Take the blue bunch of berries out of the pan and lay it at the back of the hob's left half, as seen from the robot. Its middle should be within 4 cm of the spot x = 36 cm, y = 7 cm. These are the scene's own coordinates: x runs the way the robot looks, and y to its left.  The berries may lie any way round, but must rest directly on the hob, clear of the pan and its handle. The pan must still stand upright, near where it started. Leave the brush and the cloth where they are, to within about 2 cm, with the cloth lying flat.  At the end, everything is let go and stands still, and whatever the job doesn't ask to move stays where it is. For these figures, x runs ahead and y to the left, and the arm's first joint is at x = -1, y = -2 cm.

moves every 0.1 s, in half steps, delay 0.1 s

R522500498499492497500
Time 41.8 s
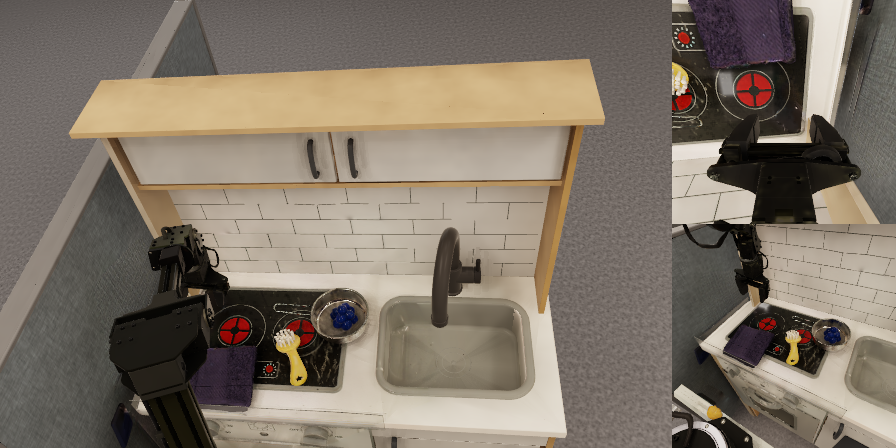C547 R424698395488599509401487507056

R548494499500486496500
R586494500498482493500
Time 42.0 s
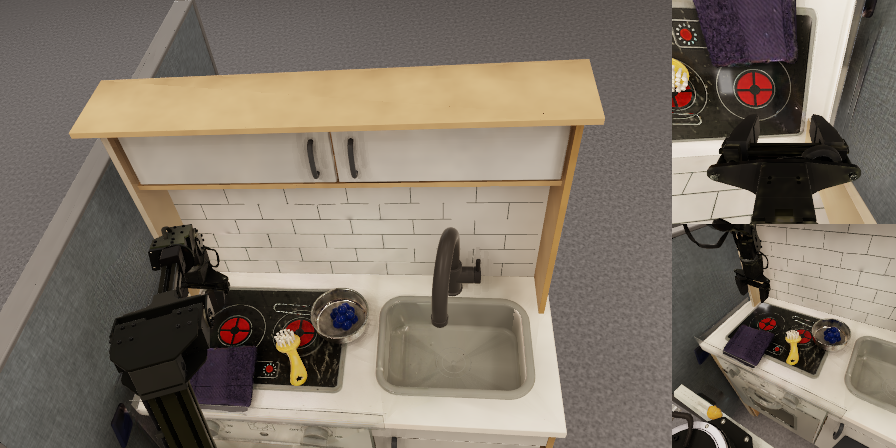C547 R428699396489599508401489499056

R619498493495482491500
R636500493495482491500
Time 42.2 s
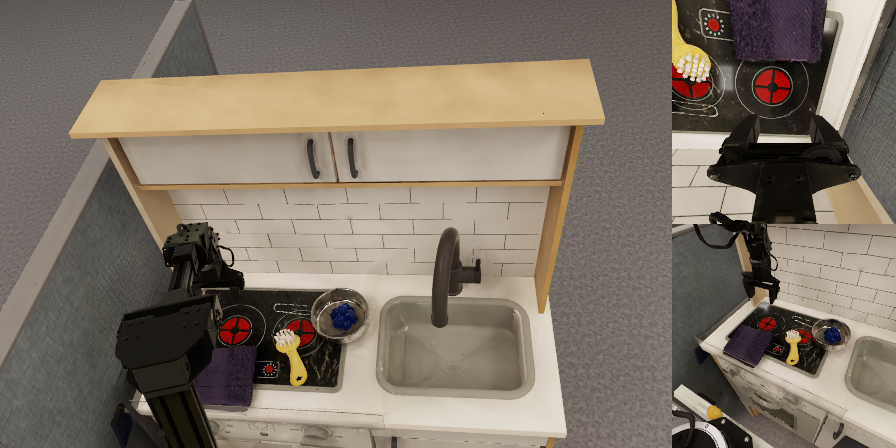C547 R436700396490599506401491492056

R642500494497480490500
R641506491497482490500
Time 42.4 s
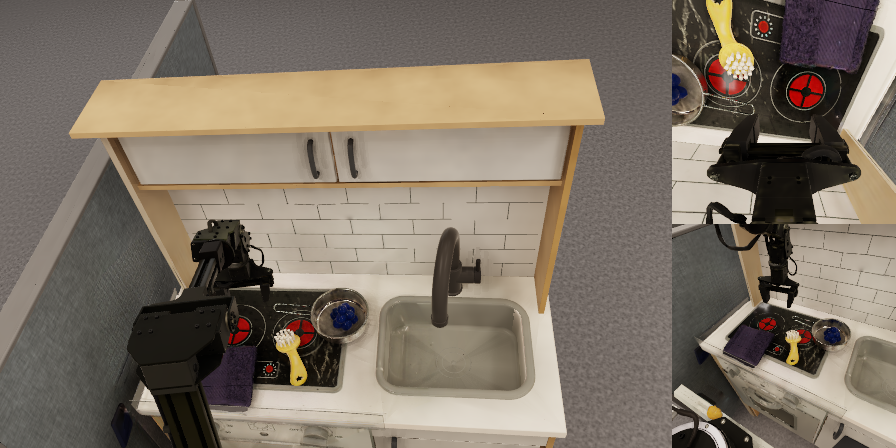C547 R448700396493600505402494482056

R642510489495484490500
R628518490495486491500
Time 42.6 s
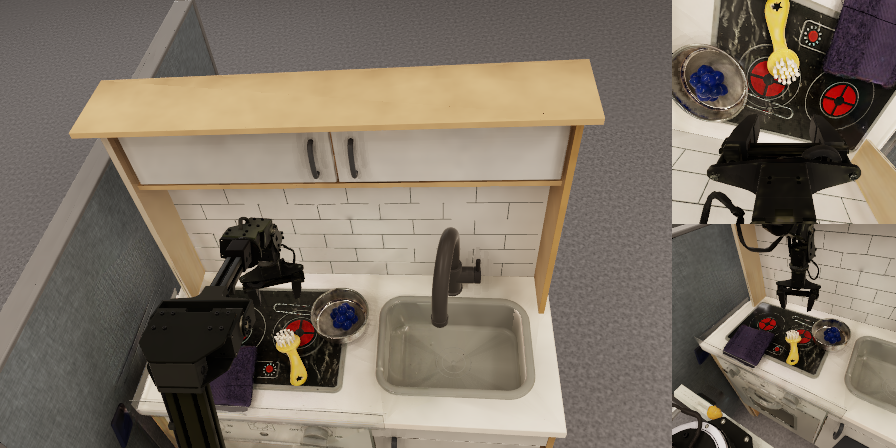C547 R464702394496600502404497472056

R616528490496488494500
R583532492498494495500
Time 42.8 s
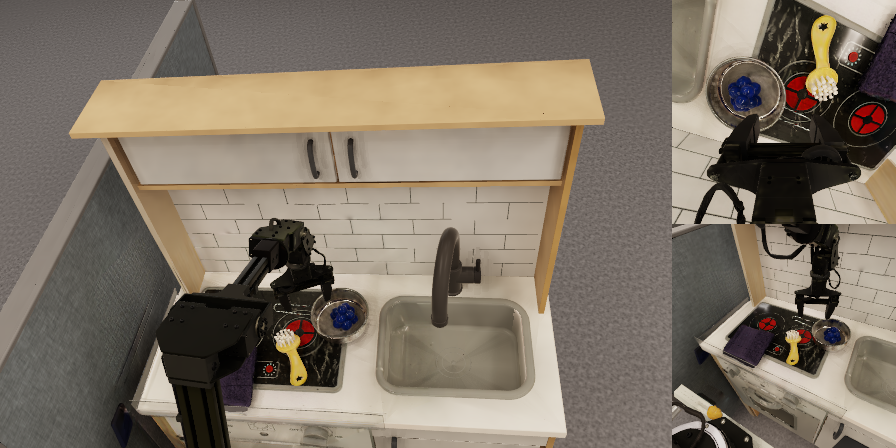C547 R471704394497600500406497467056

R556534494
R528518500
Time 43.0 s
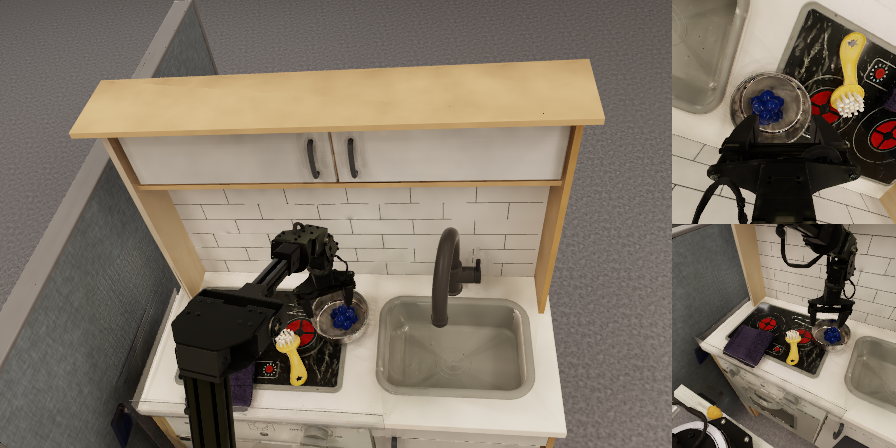C547 R476708393498600500406498467056

R515504500
R511496500
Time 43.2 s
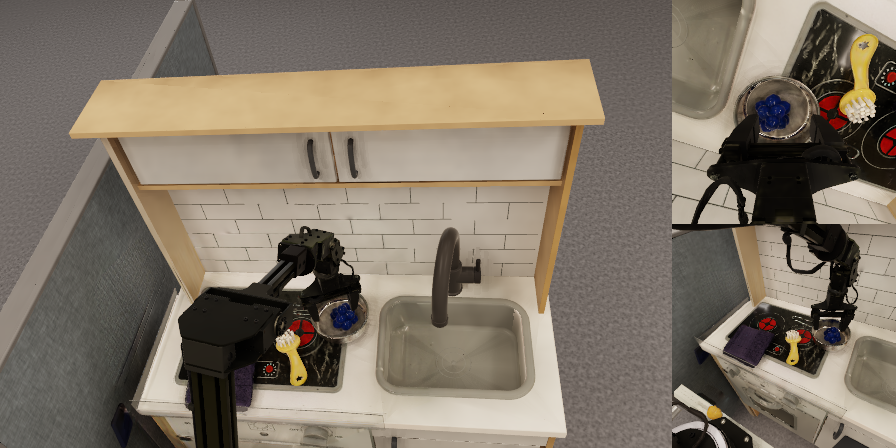C547 R477709393498600499405498467056

R508496501
R509496499
R511494500
R506496500
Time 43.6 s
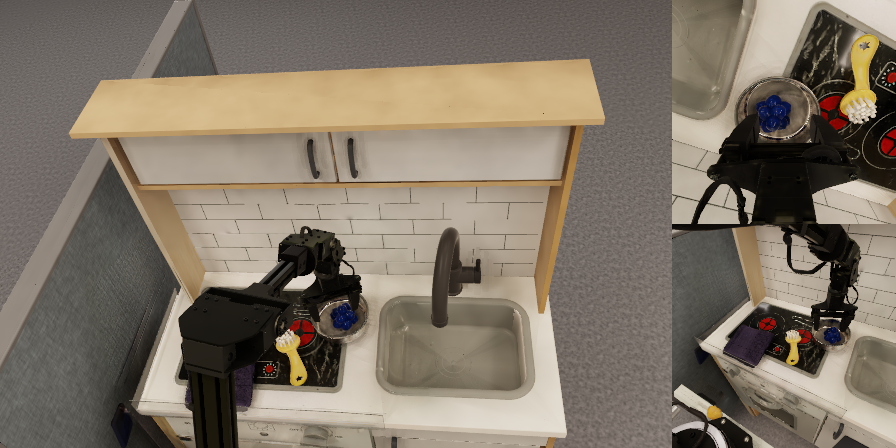C547 R478709393498600499405498468056

R504496501
hold
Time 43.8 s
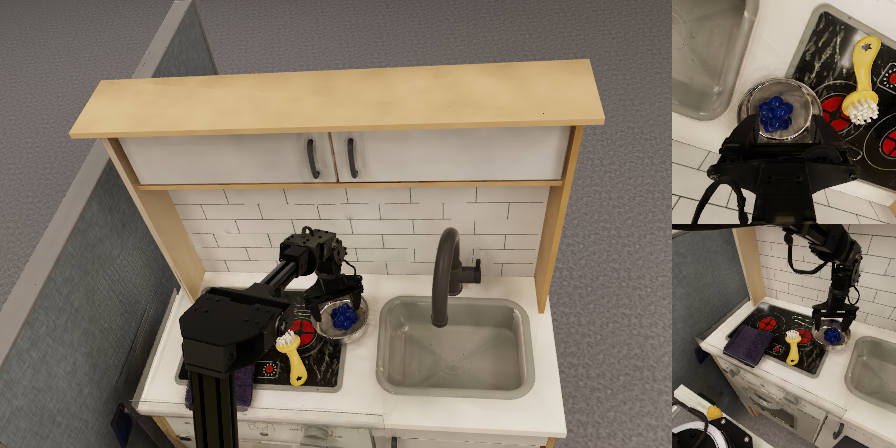C547 R478709393499600499405498468056

hold
R504512501
R507528503
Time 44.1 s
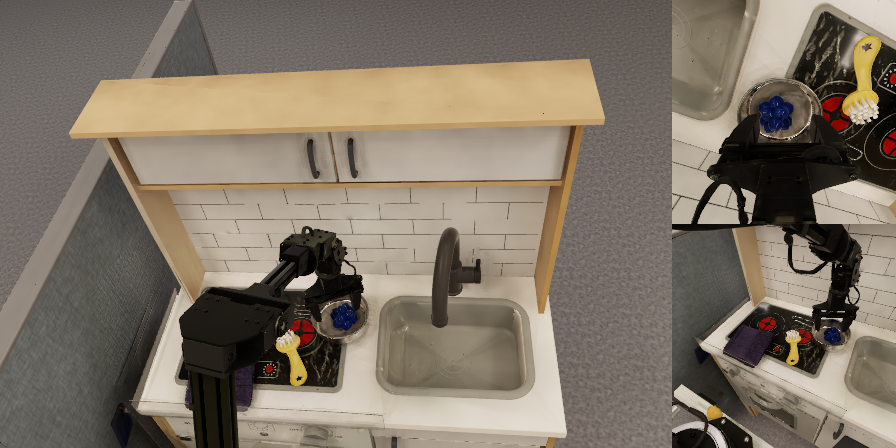C547 R478709393499600500405499467056

R506540502
R501548498
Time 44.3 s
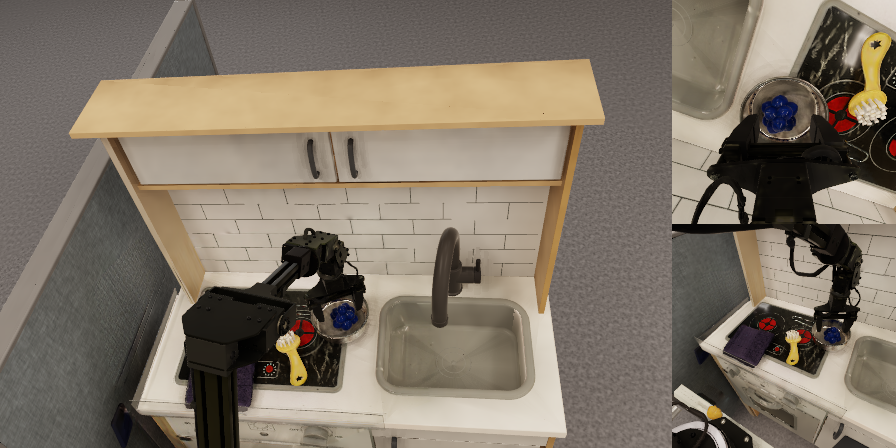C547 R479713394500600502405500467056

R499536497
R498526495
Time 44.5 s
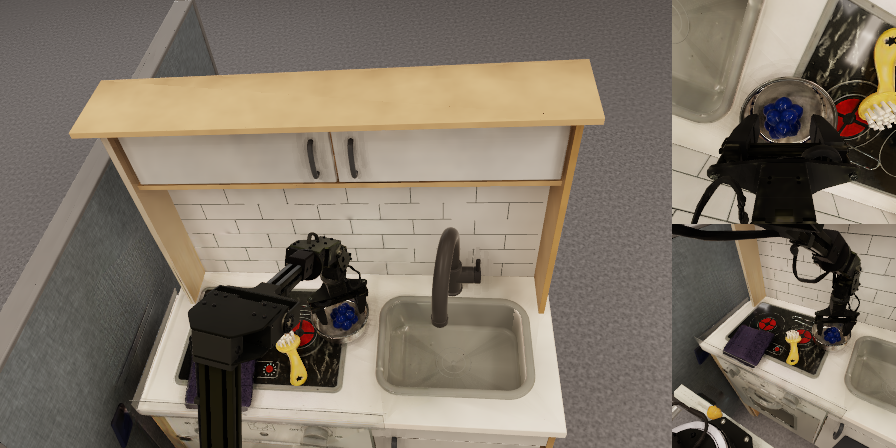C547 R479715395500600502405501467056

R498514495497500501460
R498508495497500501460
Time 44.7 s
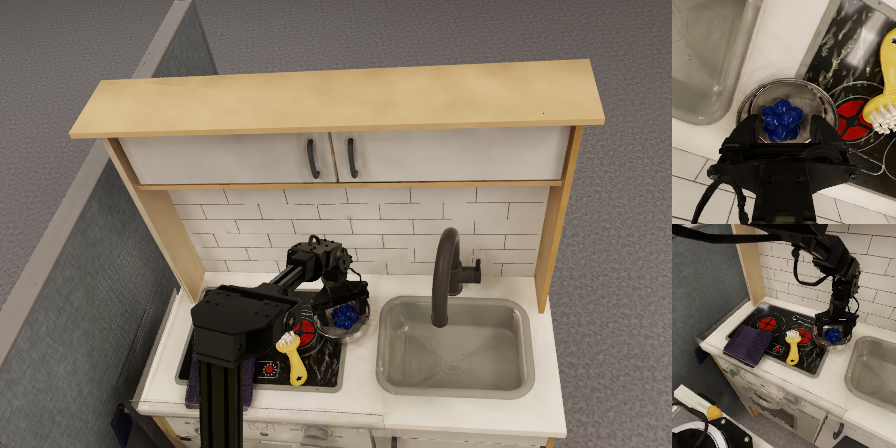C547 R480716395500600502405501467041

R498508495497502501460
R498506495497502501462
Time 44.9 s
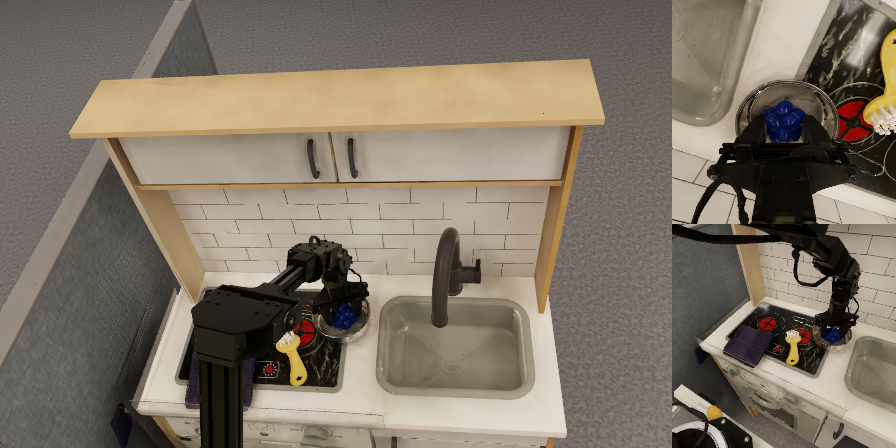C547 R480716395500600502405501467039

R498506495497500501462
R497506497497500501462
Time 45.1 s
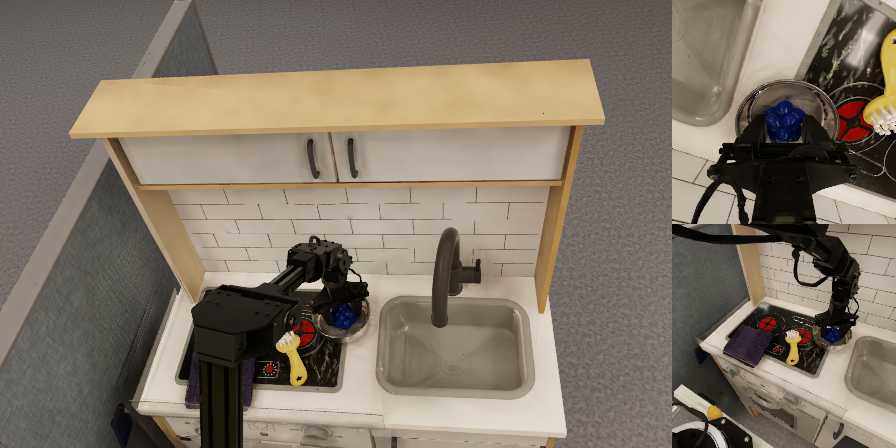C547 R480716395500600502406501467039

R497504497
R497504497
R497504497
hold
hold
R499504497
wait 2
R501474503
R502448507
R503426508
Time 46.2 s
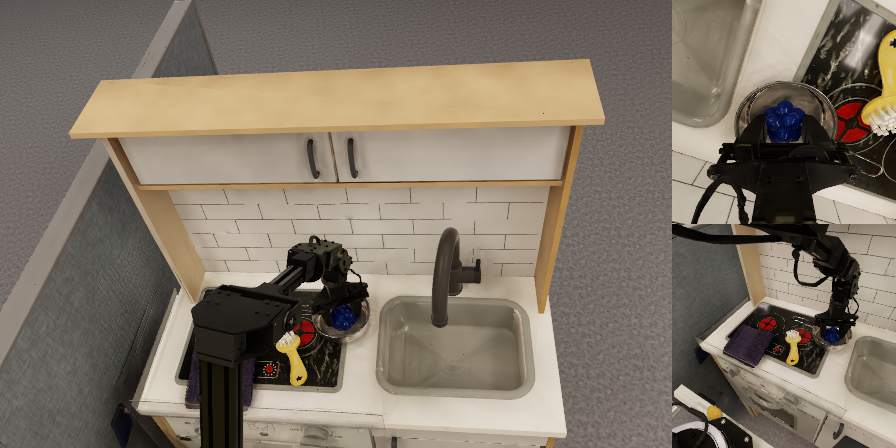C547 R479716393498600496406497467039

R504410512507500498490
R506432513510500497490
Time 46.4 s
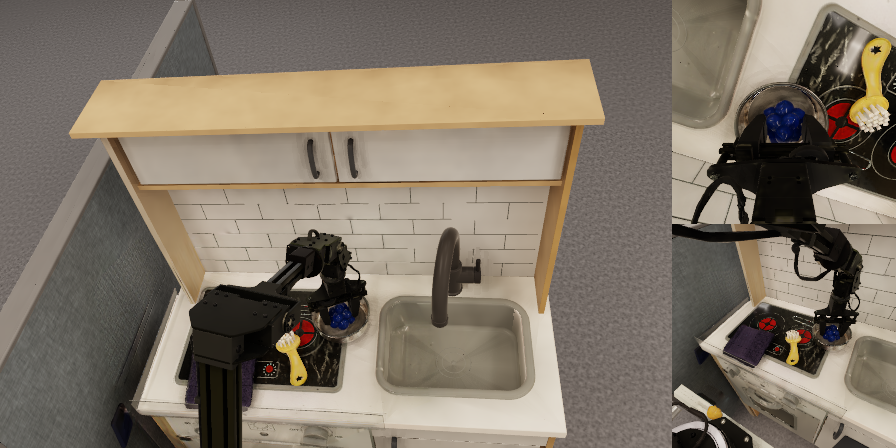C547 R479709393497600496406496467039

R505464510508500497490
R502484505
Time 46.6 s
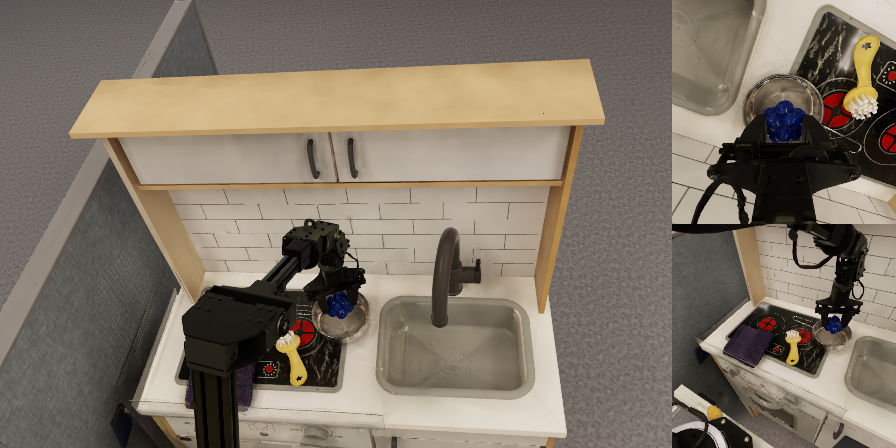C547 R479706394498600498406497467039

R503484508
R503484508
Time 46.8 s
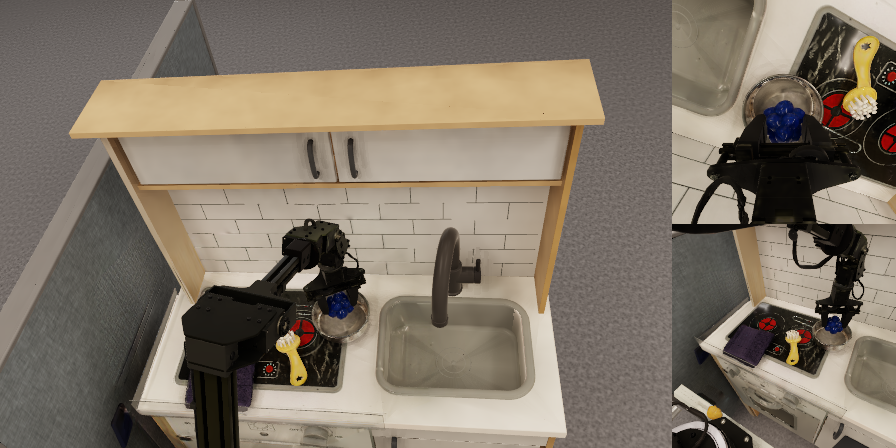C547 R479706394498600497406497467039

R504484506
R503488503
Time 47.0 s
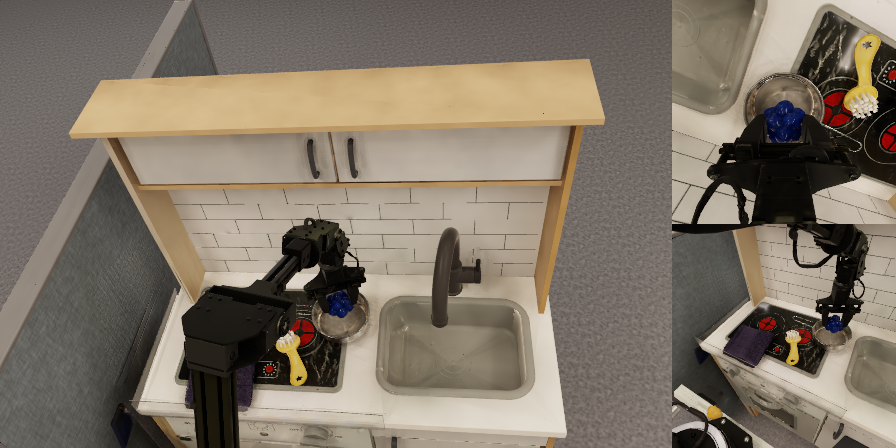C547 R479705394498600498406498467039

R501492503
R501494503
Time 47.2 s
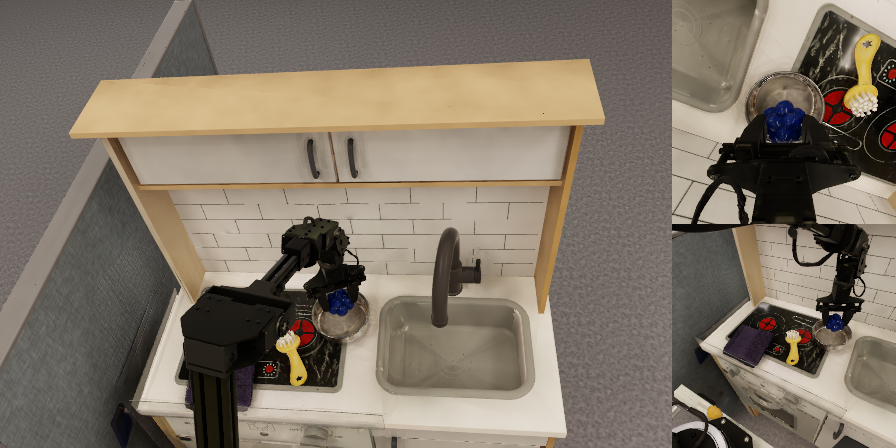C547 R479705394499600499406498467039

R502496501
hold
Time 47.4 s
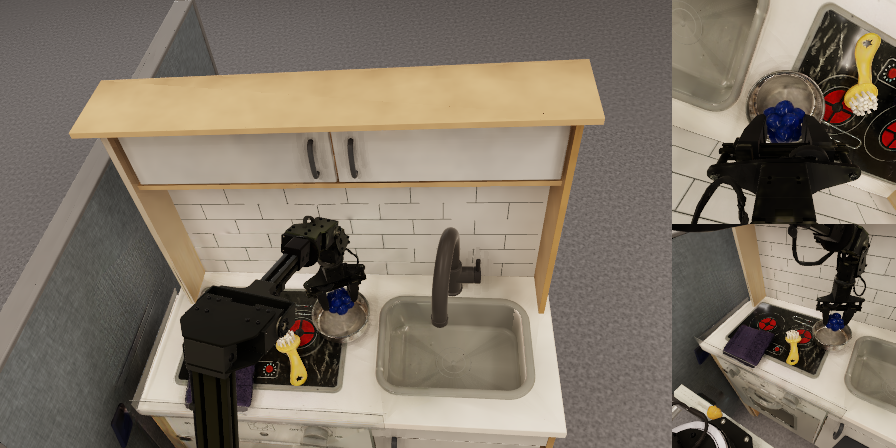C547 R479704395499600499406499467039

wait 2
R477496504
R455492506
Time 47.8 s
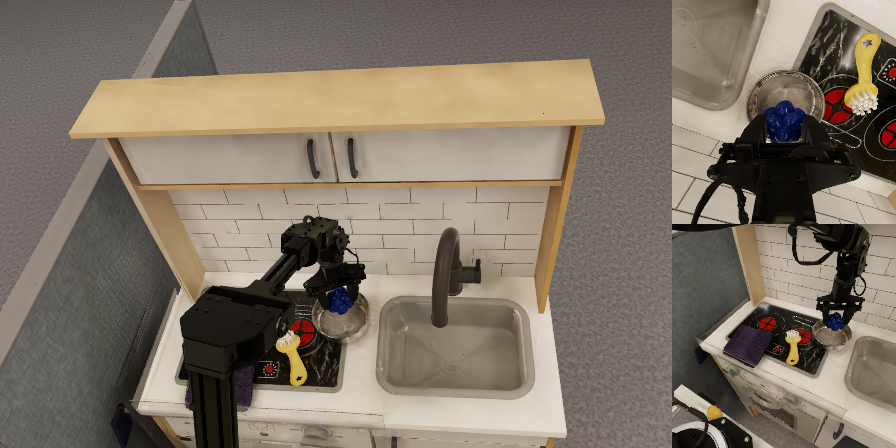C547 R479704395499600500405499468039

R416486512
R386482517
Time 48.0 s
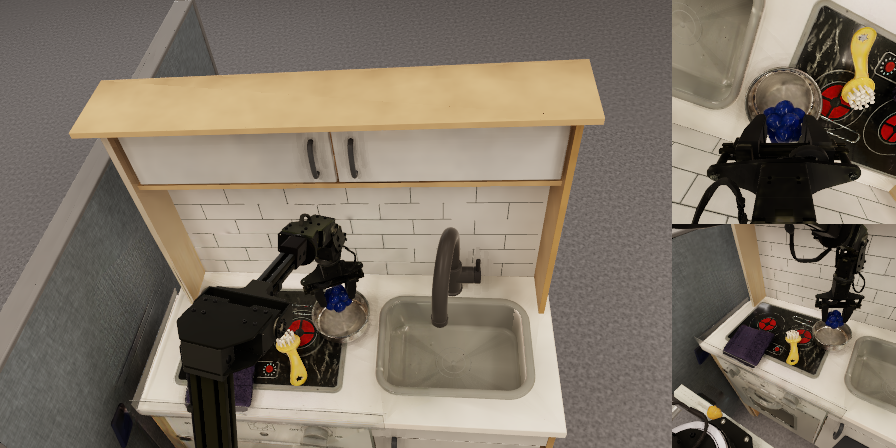C547 R475702396500600501404500471039

R366486518500494500490
R362490519500494500490
